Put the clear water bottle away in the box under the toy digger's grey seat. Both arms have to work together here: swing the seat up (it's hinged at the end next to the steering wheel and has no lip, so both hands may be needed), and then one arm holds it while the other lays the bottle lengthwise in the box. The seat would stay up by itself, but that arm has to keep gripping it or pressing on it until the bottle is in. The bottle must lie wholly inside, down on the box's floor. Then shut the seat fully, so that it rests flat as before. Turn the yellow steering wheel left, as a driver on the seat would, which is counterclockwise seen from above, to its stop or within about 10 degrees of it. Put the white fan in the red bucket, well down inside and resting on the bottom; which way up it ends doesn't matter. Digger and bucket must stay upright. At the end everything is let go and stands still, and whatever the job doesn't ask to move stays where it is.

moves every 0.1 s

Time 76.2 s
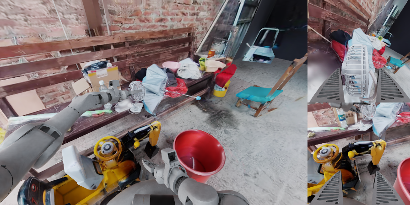C536 R498649334461559570591514539094e589600213 L466622447549535580585461465105e413564299 E500536

hold
hold
hold
hold
L500500501500500500460
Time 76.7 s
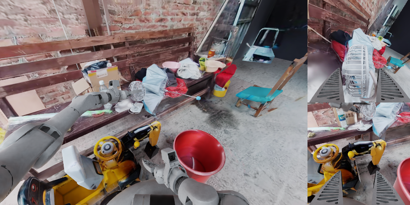C536 R498649334461559570591514539094e589600213 L466622447549535580585461465095e413564300 E500536

L500500500500500500460
L500499500500500500460
L500499500500501500460
L499500500500500500460
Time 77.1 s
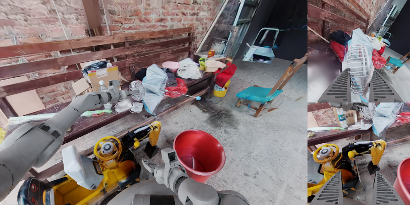C536 R498649334461559570591514539094e589600213 L467621448550535579585461464055e414564300 E500536

L499501500500500500460
L499501500499500500460
L499501500499500500460
hold
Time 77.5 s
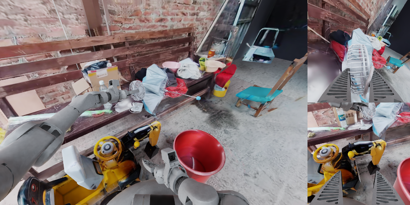C536 R498649334461559570591514539094e589600213 L466621448550535579585461464055e414563300 E500536

hold
hold
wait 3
R511484505503494498525 L501489498
R521467509506487495525 L502476496
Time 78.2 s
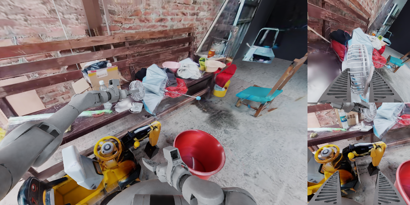C536 R501645335458558570589512545111e594599215 L466619447549536579585461465055e412563299 E500536

R527460511508484493513 L504467495
R527460510508483493500 L504467494
R519473506506488494500 L504477494
R511486502504493496500e517488508 L504485496
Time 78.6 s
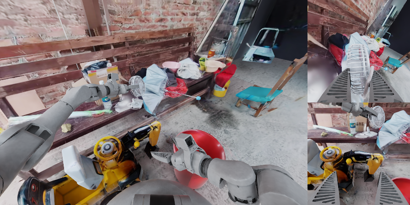C536 R510632339449555566579500561118e610590223 L467610445549536579585461465055e408563296 E500536

R507488502502495498500e511491504 L504489497
R508490502502495498500 L504488497
R507490501502495498500 L503487497
R507489501502495498500 L503488497
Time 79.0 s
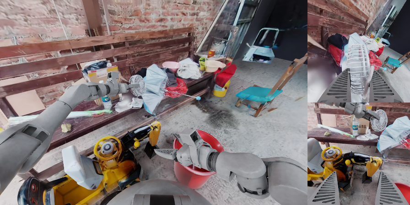C536 R514627341446555564575495566118e615586225 L468607443549537579585461465055e407563295 E500536

R506489500502495498500 L503488497
R506490501502496498500 L505489496
R506489501501495499500 L505489495
R506488501501495499500 L505489494
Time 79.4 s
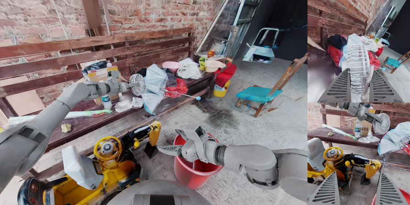C536 R517622342443554562570491571118e620581227 L470605442549536579585461465055e405564293 E500536

R508491501502496498500 L505489495
R508491501502495498500 L505489495
R508491502502495498500 L505489495
R508491502502496498500 L505490495
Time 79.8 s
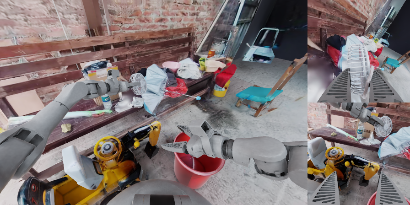C536 R520617342441554560565488575118e624576228 L471602439549536579585461465055e404564291 E500536

R508491502502496498500 L505490494
R509491503502496498500 L505489494
R509490503502495498500 L505490494
R509490503502495498500 L506490494
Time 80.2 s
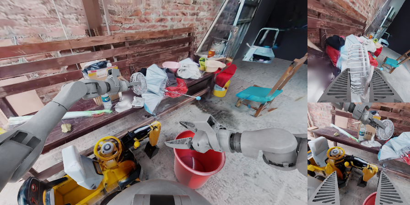C536 R523612343438553557559484579118e626572229 L472600437549536579585461465055e403565290 E500536

R509490503502496497500e501499500 L506489494
R508490503502496497500e500500500 L506489494
R508489504503496498500 L505490495
R509488506503496499500 L505490495
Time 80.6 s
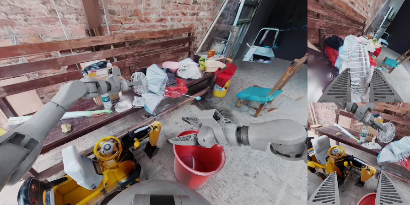C536 R526608344436554555553479582118e627571229 L474598435549536579585461465055e402566288 E500536

R508490503502496499500 L505490494
R509489504503496498500 L505490494
R509489504503495498500 L505490494
R509489504502495498500 L505489494
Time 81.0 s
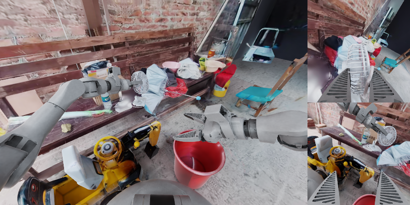C536 R529604345434553552547476585118e628569230 L475596432549536579585461465055e401566287 E500536

R509489504502496498500e500501505 L506489494
R508489504503496498500e499503504 L506490494
R509486507503496498500 L505490494
R509485507503496498500 L505490494
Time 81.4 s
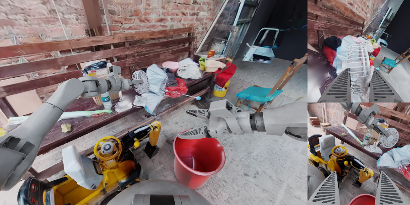C536 R532600346432554549541473587118e628569231 L477594430549536579585461465055e401567286 E500536

R509485507504496498500 L505490494
R509485506504496498500 L506490493
R509485506503495498500 L506489493
R509486506503495498500e500501509 L506489494
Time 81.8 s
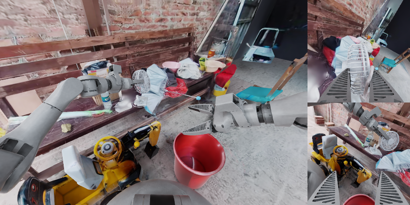C536 R536595347430555546534469589118e629567233 L478591427549536579585461465055e400567284 E500536

R509486507504496498500e498504508 L505490495
R507485506503496498500 L503493497
R507486505503496498500 L502494498
R508485506504496498500 L501494499
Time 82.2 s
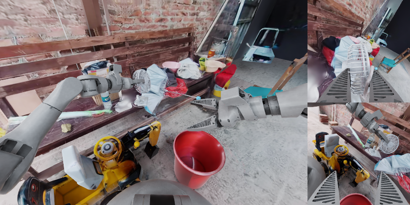C536 R539591348429555543528465590118e629566236 L479590426549536579585461465055e400568284 E500536

R509485506504495498500 L502494500
R510485506503495498500e499501511 L502495500
R509485507503496498500e498503512 L502495500
R507485507504497499500 L502495500
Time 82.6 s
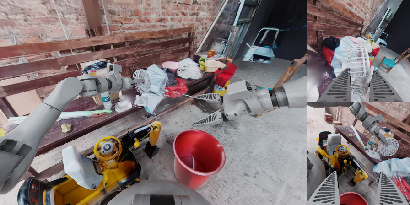C536 R542586350427555540521462590118e630566240 L479590426549536579585461465055e400568284 E500536

R505490505503498499500 L502495500
R505492503502498499500 L502495500
R505491503502497498500 L501495500
R505491504502497498500 L500496500
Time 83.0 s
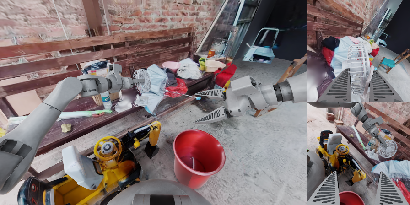C536 R544583351427556539517459590118e630565242 L479590426550536579585461464055e400568284 E500536

R504492503502497499500e499500508 L500497500
R503492502501497500500e498502507 L500498500
R504491504502498499500 L500498500
R504492503 L500498501
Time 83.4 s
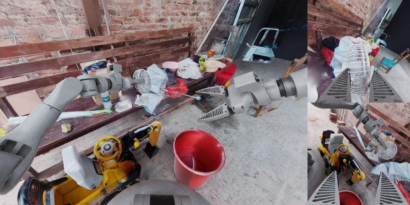C536 R546581351426556537514458590118e630564244 L479590426550536579585461464055e400568284 E500536

R503494502502498499500 L499497501
R504494503 L499498501
R503495503 L499498501
R503496502501498499500 L499497501
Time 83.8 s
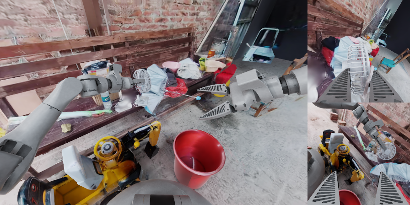C536 R547579352426556537512457589118e630563245 L479590426550536579585461464055e400568284 E500536

R502495501 L499498501
R502494501501498499500 L499498501
R501495500 L499498501
R501494501501498500500 L499498501
